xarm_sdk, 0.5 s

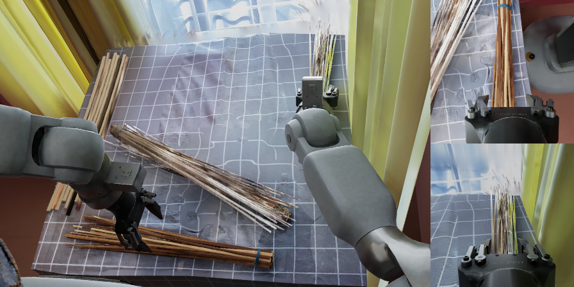R 744 -167 12, 86 -4 -51, -5 -100 0, 48. L 317 152 74, -1 -14 -99, -100 10 0, 72. Camera -11 -189 858, 55 25 -79, 13 -97 -21
right.set_servo_cartesian([743.6, -166.8, 12.2, -179.9, -59.1, -3.0])
right.set_gripper_position(401)
left.set_servo_cartesian([316.8, 151.7, 73.8, -179.9, -8.0, -95.7])
left.set_gripper_position(598)

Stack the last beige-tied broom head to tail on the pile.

right.set_servo_cartesian([743.2, -165.5, 45.8, -180.0, -59.1, -2.9])
right.set_gripper_position(28)
left.set_servo_cartesian([316.6, 151.7, 73.8, -179.8, -7.9, -95.6])
left.set_gripper_position(600)
